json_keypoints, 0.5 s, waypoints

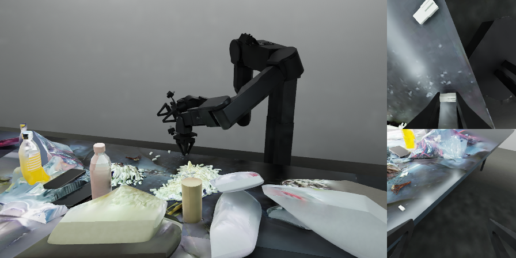R 437 -236 126, 92 -2 -39, -1 -100 2, 99. L 396 6 21, 0 1 -100, -89 -46 0, 20. Camera 1005 1739 811, -33 -88 -34, -94 35 0
{"right": {"points": [326.8, -234.0, 173.2, 437.8, -176.3, 125.2, 436.5, -295.7, 127.2]}, "left": {"points": [396.2, 5.0, 140.8, 378.2, -2.7, 20.8, 413.3, 15.4, 20.8]}}

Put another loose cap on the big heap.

{"right": {"points": [326.8, -231.8, 172.3, 437.7, -174.0, 124.1, 436.5, -293.4, 126.1]}, "left": {"points": [450.7, 190.3, 212.2, 434.7, 182.8, 92.2, 467.0, 199.0, 92.3]}}
